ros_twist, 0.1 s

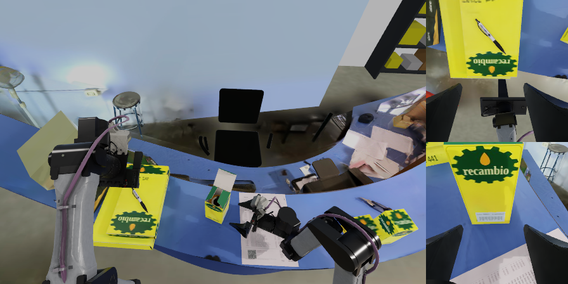R 299 -15 57, 41 91 -9, 91 -41 0, 86. L 272 350 303, 47 0 -88, 0 -100 -1, 87. Camera -63 73 885, 66 2 -75, 4 -100 1

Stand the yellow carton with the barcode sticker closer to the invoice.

right_twist: {linear: {x: 0.000, y: 0.000, z: 0.000}, angular: {x: 0.00, y: 0.00, z: 0.00}}
right_gripper: {position: 0.087}
left_twist: {linear: {x: 0.000, y: 0.000, z: 0.000}, angular: {x: 0.00, y: 0.00, z: 0.00}}
left_gripper: {position: 0.087}
